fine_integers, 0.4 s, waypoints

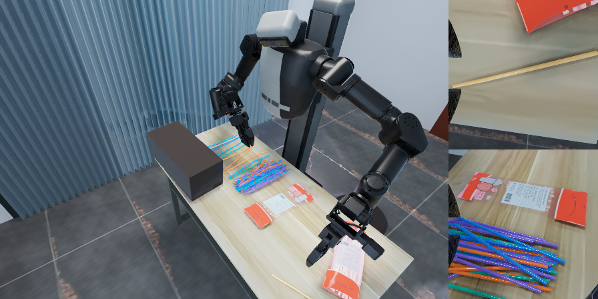R 228 25 186, -5 65 -76, 20 -74 -64, 18. L 402 587 123, 42 -2 -91, 90 10 42, 31. Camera 892 769 997, -43 -63 -65, -83 56 0
22752,2453,18594,-24226,-2691,-313,1759,40242,58667,12265,18708,20551,3887,3123

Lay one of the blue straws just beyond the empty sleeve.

22738,2450,18581,-24204,-2716,-336,1882,40885,38976,9581,22289,14443,3091,3240
